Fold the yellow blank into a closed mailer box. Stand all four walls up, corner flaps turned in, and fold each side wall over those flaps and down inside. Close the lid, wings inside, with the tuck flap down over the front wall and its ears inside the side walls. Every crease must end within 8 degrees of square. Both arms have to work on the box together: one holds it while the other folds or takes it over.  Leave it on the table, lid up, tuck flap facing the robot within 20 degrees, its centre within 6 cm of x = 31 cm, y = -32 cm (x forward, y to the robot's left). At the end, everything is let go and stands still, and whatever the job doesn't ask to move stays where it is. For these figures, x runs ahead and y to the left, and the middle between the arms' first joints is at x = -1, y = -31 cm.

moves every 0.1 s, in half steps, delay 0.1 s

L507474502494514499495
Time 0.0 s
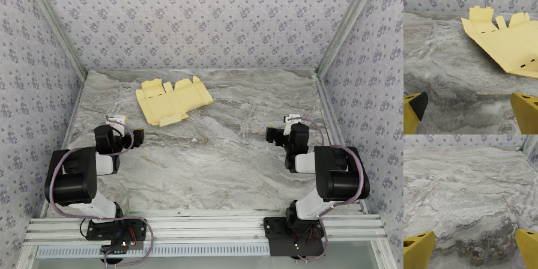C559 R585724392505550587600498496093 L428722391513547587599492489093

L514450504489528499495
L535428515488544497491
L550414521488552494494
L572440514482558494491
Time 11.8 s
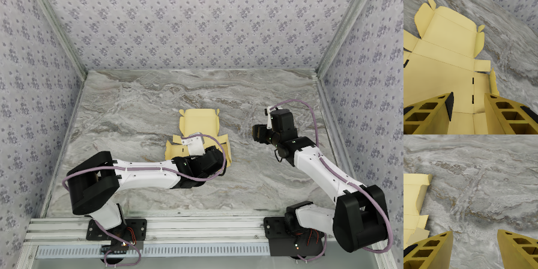C559 R558706379488571570599508509043 L506710359520559578588455512037

R429494472472502504492 L418520481496498508505
R448494480478504502500 L438514486498498507500
R451502480478504502485 L443512486499500506505
R444508478477504500485 L439520484498500507500
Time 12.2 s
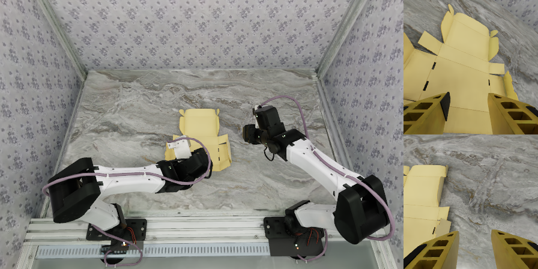C559 R547705376484577562599512511029 L495711357517559579588455515044

R424508478474500503491 L424526481499500508500
R442504485480502501500 L443518486498502507500
R445508485480504501487 L452526487498502507500
R441516483478502502487 L454538488498504507500
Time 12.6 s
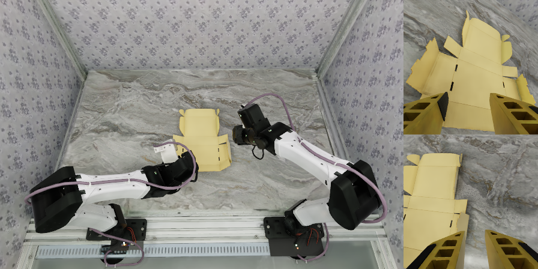C559 R536706374481582554598514513018 L484713355515559579588455517046

R424522481474500503493 L444554484497502510500
R444518484478500502500 L460542485498504507500
R442526482481500502493 L487522493498506504500
R441534480484500502494 L504508499500508503500
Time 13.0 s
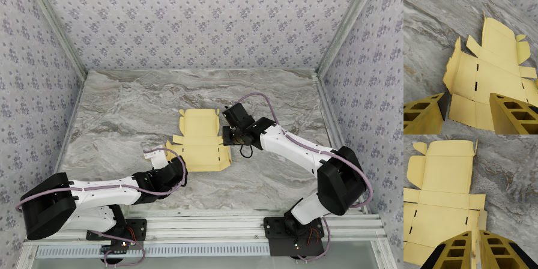C559 R526710373480586546598517513003 L475719353512559580588457519046

R427544482484500502500 L509506498498508504500
R439534487490500503500 L508510497497508505500
R448540498495502504500 L505510496497506505500
R454542506501504507500 L503512495497506505500
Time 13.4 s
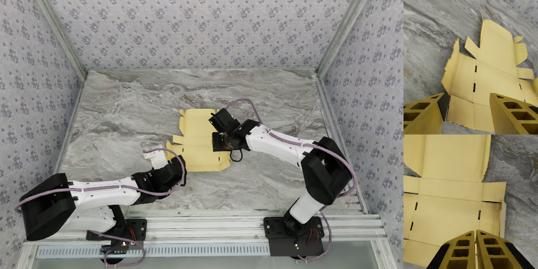C559 R518718369480590539598516513000 L475719354513558580588456518046

R453550509502504506500 L503512495497506505500
R460550504 L503512495495506504500
R473540501 L503510495495504504500
R487538500 L503510495494502502500
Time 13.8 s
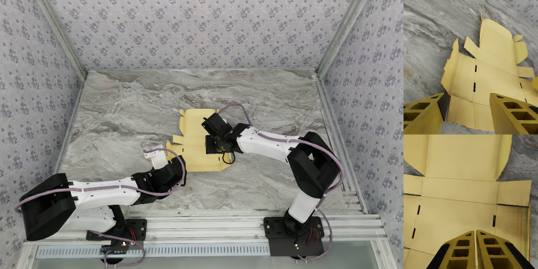C559 R512724370478590539597519512000 L475719354513558580589457517046

R496538501 L502508496
R500540500 L500506497
R502540499
R502536499
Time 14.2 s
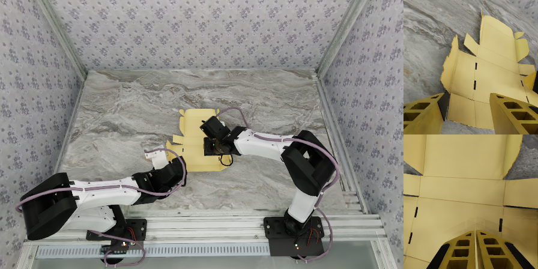C559 R511728370477589539597520512000 L476720353514560579589458516046

R502526499
R502520499
R503522498
R505530496 L501496502
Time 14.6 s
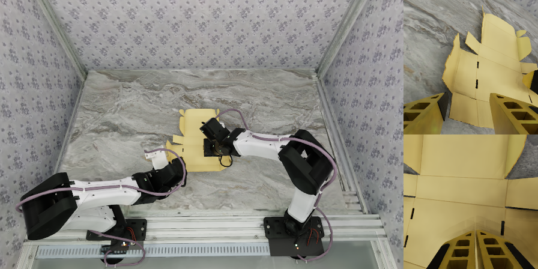C559 R510729370477589540597520512000 L475721353513561578590459517046

R506536495 L504496502
R506532495 L504494502
R505524496 L505494503
R503516498 L505494503
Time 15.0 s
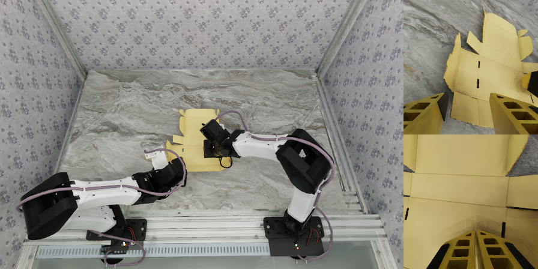C559 R511732370477589539597520512000 L475721353513561578590459517046

R505516496 L504496502
R505518496
R505516496
R505512496
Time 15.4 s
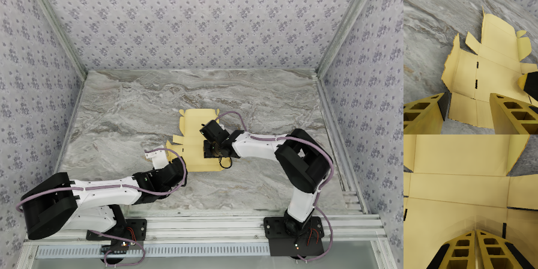C559 R511733370477589539597520512000 L476720353513561578589459517046

R503504498
hold
hold
R500504500
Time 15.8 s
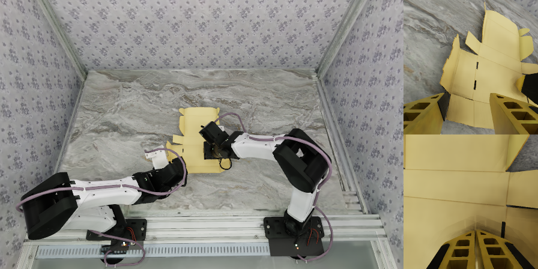C559 R511734370479589540598518511000 L476720353513561578589459517046

R500508500
R500508500
R500506500
hold
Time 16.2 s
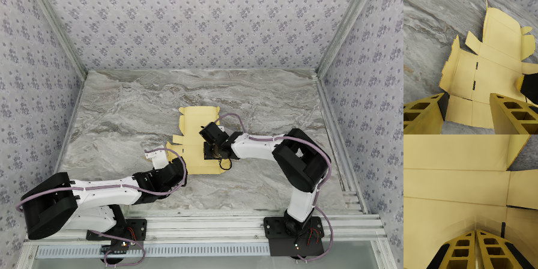C559 R511735370479589540598518511000 L476720353513561578589459517046

hold
hold
hold
hold
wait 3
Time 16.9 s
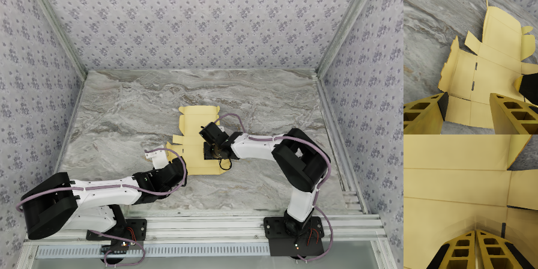C559 R511735370479589540598518511000 L476720353513561578589458517046

R500504500 L504520492503502498506
R500508500 L510540484503502495506
R500508500 L511562476504502492506
R502508499 L508570471504502492500
R503508498 L504544482505498491500
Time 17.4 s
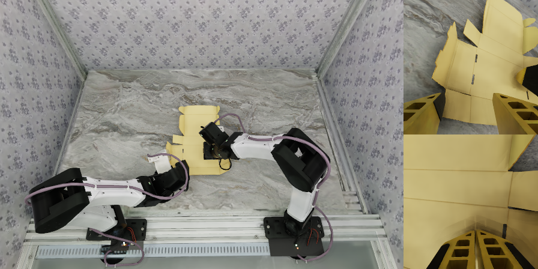C559 R511735370478589540598519511000 L478727351516561578589457515053

R502508496 L502514493507496489500
R503508498 L500498500505496491500
R503506498 L490504497
R503506498 L491508495502504519484
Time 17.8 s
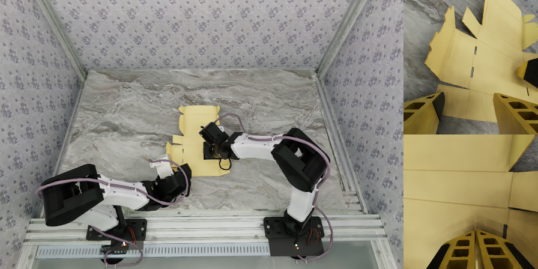C559 R511735370478589540598519511000 L480729350519558579586451515054

R503506498 L493506495500508536484
R503506498 L496506495499510544484
R503506498 L500500497499512547492
R502506496 L498502497500512548488
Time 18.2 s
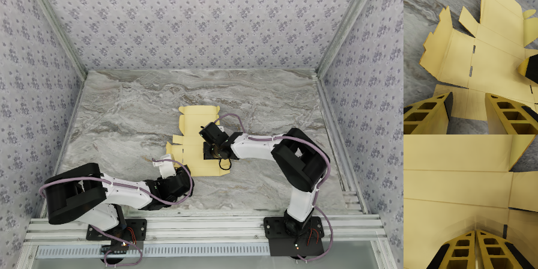C559 R511735370478589540598519511000 L482729350516559579590459512033

R503506498 L491506495500512551492
R503506498 L493510495499514557484
R502506496 L496510495499516562488
R503506498 L498510494500516561488
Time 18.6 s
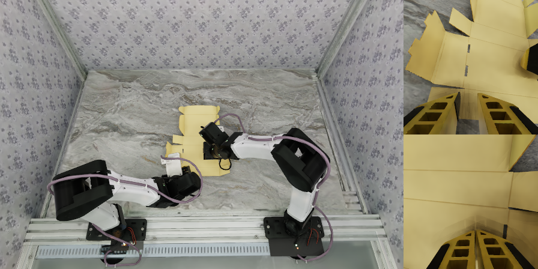C559 R511735370478589540598519511000 L484729350509561579597476507015

R503506498 L495510494500516558494
R503506498 L487508493500510546492
R502506496 L482504496499506534500
R503506498 L480500498499504524500
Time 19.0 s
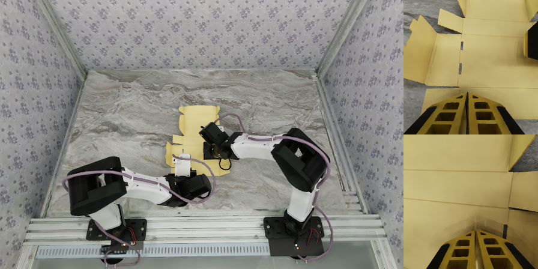C559 R511735370478589540598519511000 L486730350502562578600494501000

R503506498 L482500496501504520500
R502506496 L485500497501502517500
R503506498 L486498498500502516524
R503506498 L489498499500502513524
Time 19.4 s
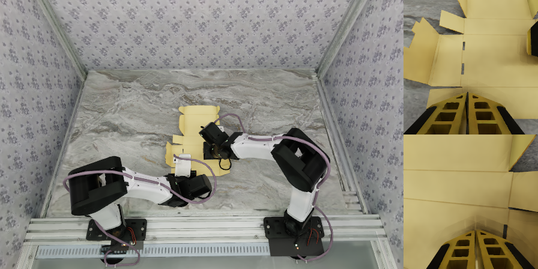C559 R511735370478589540598519511000 L485730349500562578600499501003

R502506496 L493500498500502510517
R502506496 L496500498
R503506498
R502506496
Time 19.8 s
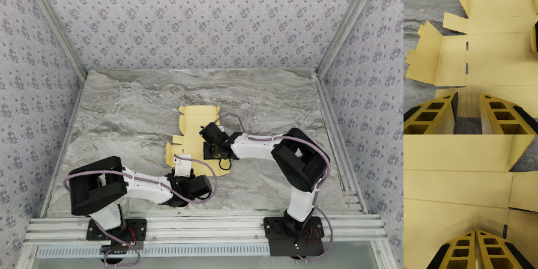C559 R511735370478589540598519511000 L484730349498562578600504500023

R502506496 L501496494
R503506498 L500492487
R503506498 L501474466
R503506498 L502454448
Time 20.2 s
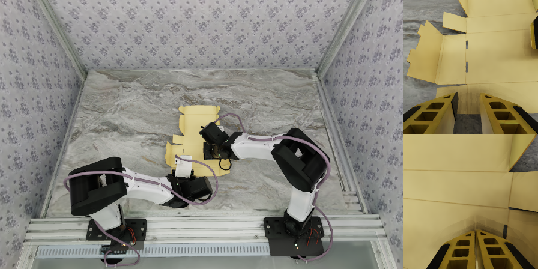C559 R511735370478589541598519511000 L484730348497562578600507498023

R503506498 L500454454501496492500
R503506498 L489440483488496484500
R503506498 L476432511475496481500
R503506498 L476432534461500477507
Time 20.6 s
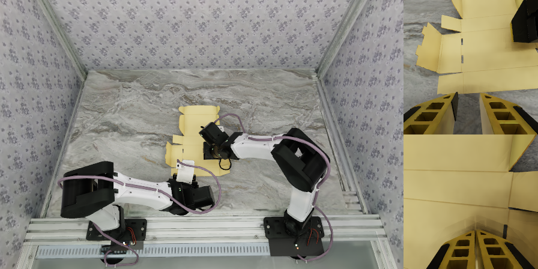C559 R511735370478589541598519511000 L485722343500564577600504497023

R502506496 L484440544454508478507
R502506496 L487466548448518480507
R503506498 L492482547445526479500
R503506498 L499490547447530475505
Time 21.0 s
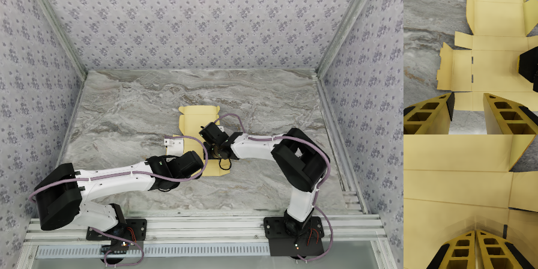C559 R511735370478589541598519511000 L479713355503578563600495501033

R503506498 L507488548448532470500
R502506496 L514492547450534466505
R503506498 L516502549448534467500
R503506498 L514510547450532466506
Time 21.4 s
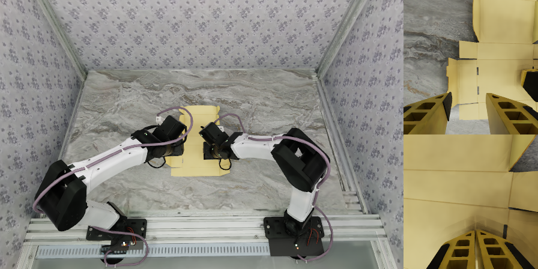C559 R511735370478589541598519511000 L474711367514589544599486498039

R502506496 L516512549450532463500
R502506496 L514516547452530462506
R503506498 L513520546450528460500
R503506498 L515532532452526459505
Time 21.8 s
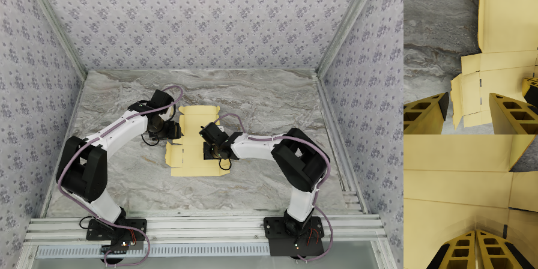C559 R511735370478589541598519511000 L472715378524594524597477496045

R502506496 L518544519452524459500
R503506498 L530548499464518465500
R503506498 L541546490476512470500
R503506498 L550540489489508476500
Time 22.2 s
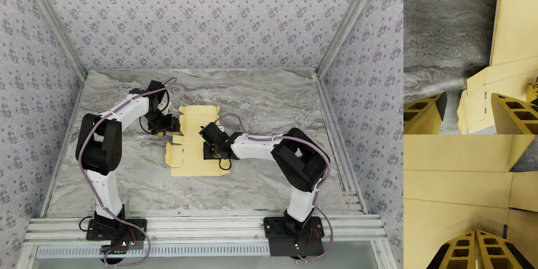C559 R511735370478589541598519511000 L471724385533594503594467494049

R503506498 L553540499493504478500
R502506496 L547532498497504480500
R502506496 L539520497495502481500
R503506498 L529504495497500480500
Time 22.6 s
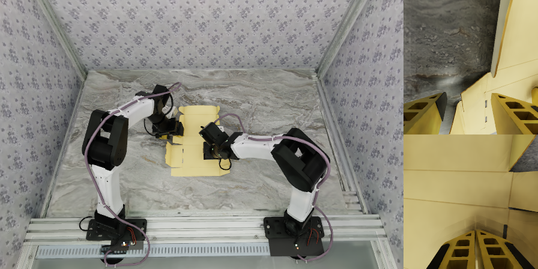C559 R511735370478589541598519511000 L475730385535594499594465492049

R503506498 L525500493495498481500
R503506498 L529500492495496497485
R502506496 L534498491494492512485
R502506496 L534498491495492519485
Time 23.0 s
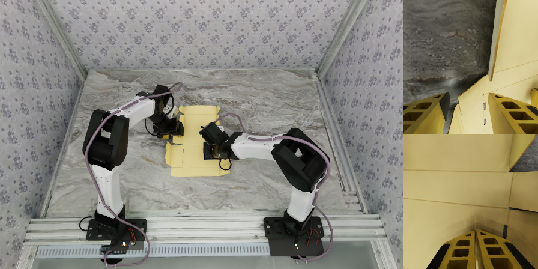C559 R511735370478589541598519511000 L476730385534594500594466492039

R502506496 L524496499497490525493
R503506498 L509498498496488527489
R503506498 L499502496492486529493
R502506496 L502508493492486535486
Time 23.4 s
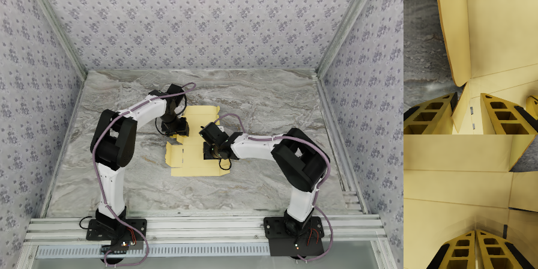C559 R511735370478589541598519511000 L482729385522598502597479493021

R502506496 L505512491493486539489
R503506498 L505512491494486541490
R503506498 L501510489493484539500
R502506496 L493506488494486528492
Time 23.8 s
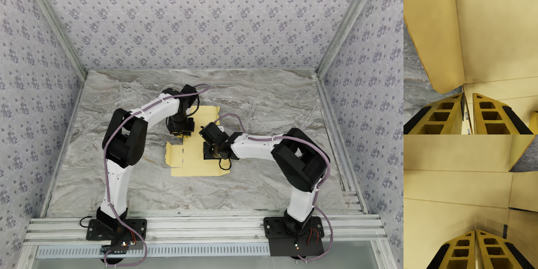C559 R511735370478589541598519511000 L484730386505600502600495496006

R502506496 L497506487493490513495
R502506496 L502504486492494503500
R503506495 L503504485493494501500
R503506495 L503504485493496501500
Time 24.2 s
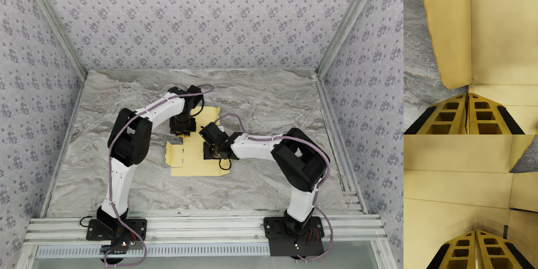C559 R511735370478589541598519511000 L483731386496600503600504499000

R503506495 L503504485493496501524
R502506496 L503504485493496501524
R503506495 L503504488492498499516
R503506495 L502500496
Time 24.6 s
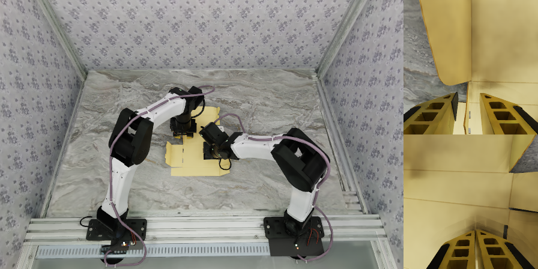C559 R511735370478589541598519511000 L483731384494600500600506500023

R503506495
R503506495
R503506495 L500490503
R503506495 L501484502
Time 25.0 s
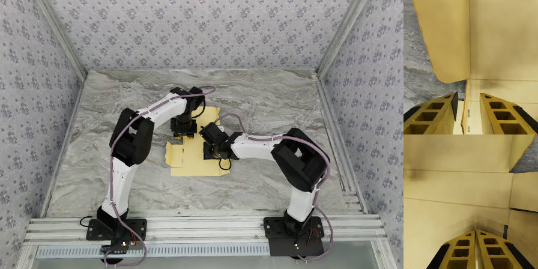C559 R511735370478589541598519511000 L484731384495600499600505500023

R503506495 L501456502
R503506495 L501434502
R502506496 L497424522510500500507
R503506495 L493430536516500498507
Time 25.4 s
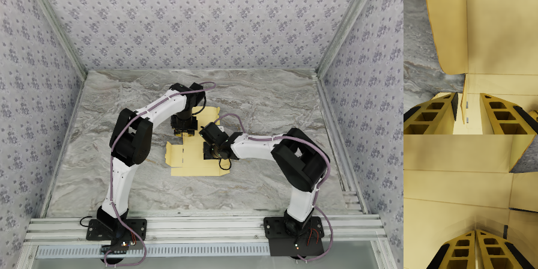C559 R511735370478589541598519511000 L485726385496600500600504500025

R503506495 L487442541517500499500
R502506496 L480456546518500501508
R503506495 L479464550517500502508
R502506496 L479476547517502505500
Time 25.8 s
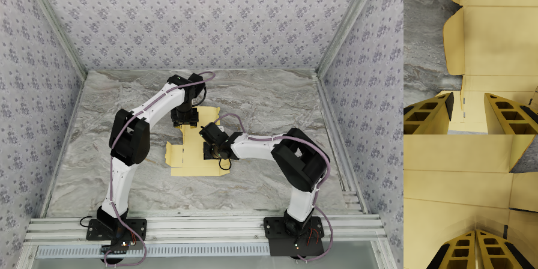C559 R511735370478589541598519511000 L486718391500600507600500502037

R503506495 L479482545515504506500
R503506495 L479494537513504507500
R503506495 L479500535511504507500
R503506495 L479498535511504507500
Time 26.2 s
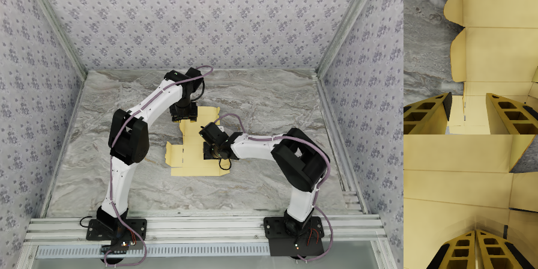C559 R511735370478589541598519511000 L486715394501599510600499502037

R503506495 L483496539513504507500
R503506495 L483494539513502507500
R503506495 L483496534512502506500
R503506495 L482498529511502507500
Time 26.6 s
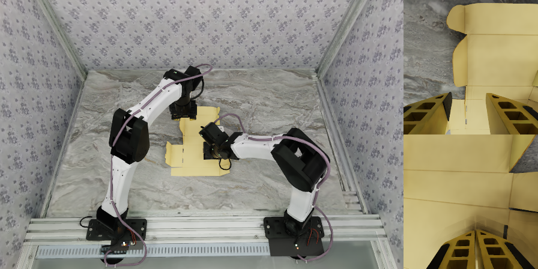C559 R511735370478589541598519511000 L485715397500599512600499502037

R502506496 L483498524511502507500
R503506495 L486498524509502505500
R503506495 L486498524509502505500
R503506495 L486498524509502505500
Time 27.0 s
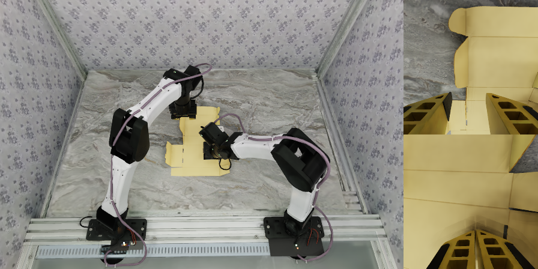C559 R511735370478589541598519511000 L485715397500599513600500502037

R503506495 L489498522509502505500
R503506495 L494498518508502504500
R503506495 L499500511
R503506495 L502500509
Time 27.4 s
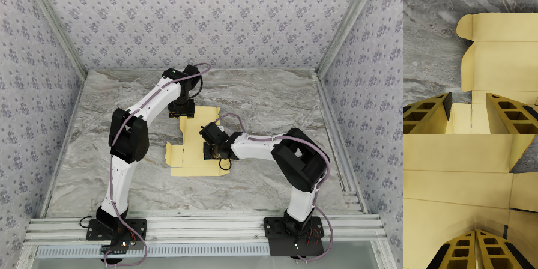C559 R511735370478589541598519511000 L483715399497599515600503501037

R503506495 L502500503
R503506495
R503506495
R503506495 L498498527506500498507
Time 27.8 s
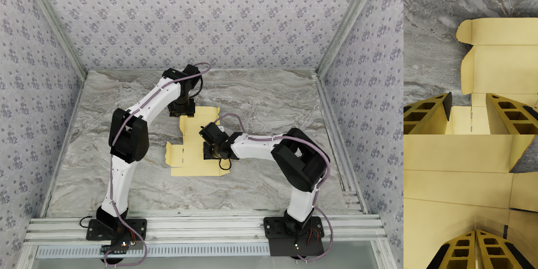C559 R511735370478589541598519511000 L483714400497599517600503501037

R503506495 L496496549513500497507
R503506495 L493496565516500498500
R503506495 L493496552514500499500
R502506496 L496500544512502498505
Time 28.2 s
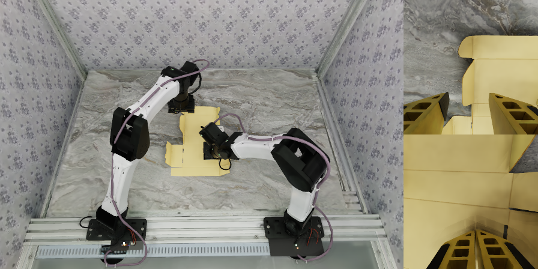C559 R511735370478589541598519511000 L482714408498597523600502501044

R502506496 L500504536509502498505
R502506496 L502506534509502498500
R503506495 L499506531507502499500
R503506495 L498504527507500499500
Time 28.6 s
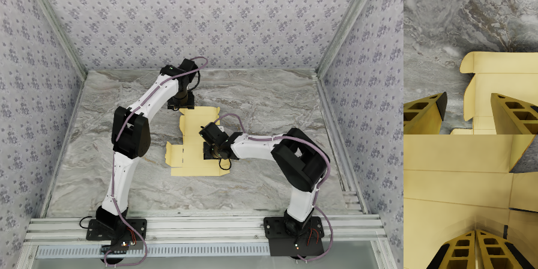C559 R511735370478589541598519511000 L481716412498597526600501500048

R503506495 L500502526507500499500
R503506495 L500502526506500498500
R503506495 L500502526506500498500
R503506495 L500502523
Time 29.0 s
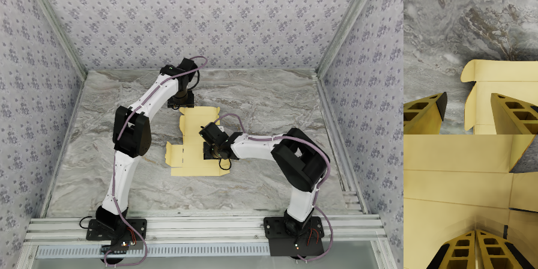C559 R511735370478589541598519511000 L481717415499596528600501500048

R503506495 L500500516
R503506495 L502498509
R503506495 L502496506
R503506495 L502496506
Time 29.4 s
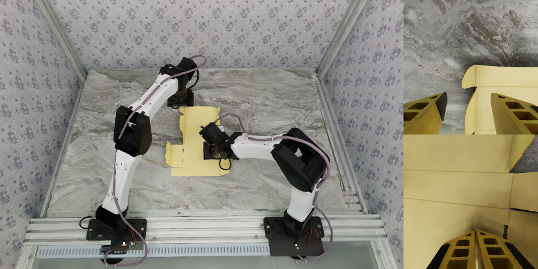C559 R511735370478589541598519511000 L481717417499596528600501501049

R503506495 L502496506
R503506495 L501498504
R503506495
R503506495
R503506495
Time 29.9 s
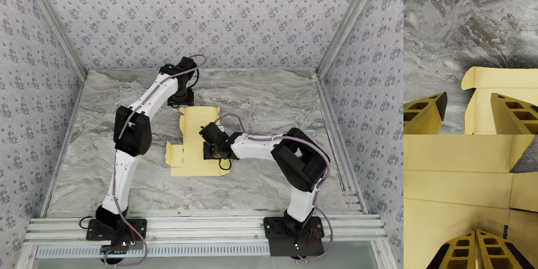C559 R511735370478589541598519511000 L481717417499596530600501501048

R503506495
R503506495
R503506495 L500520500
R503506495 L498538501
R503506495 L497556502
R503506495 L494566499496502501500
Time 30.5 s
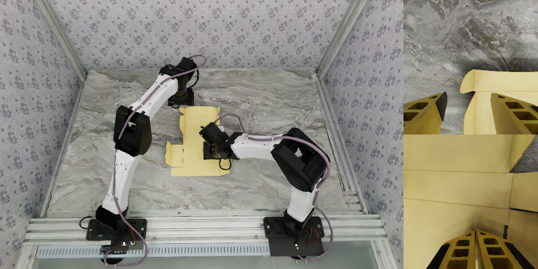C559 R511735370478589541598519511000 L481719418500595530600500501049

R503506495 L495566504
R503506495 L498568504496502501500
R503506495 L501550502
R503506495 L502532499
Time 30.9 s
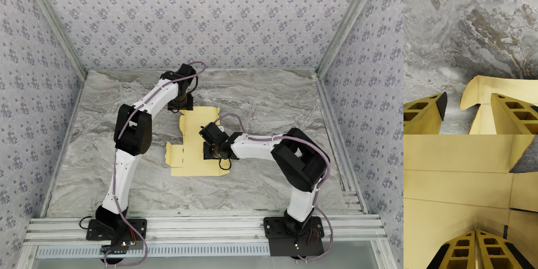C559 R511735370478589541598519511000 L480728419499596529600501500049

R503506495 L501516494
R503506495 L501510492
R503506495 L504508489497500502488
R503506495 L507508489495500504488
